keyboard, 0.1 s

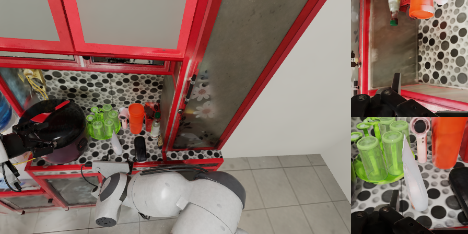R -124 913 448, -6 41 91, 100 6 4, 87. L -329 680 412, 61 37 70, -76 0 65, 88. Camera 1095, 13 78 61, 99 -17 0

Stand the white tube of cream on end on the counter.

esc
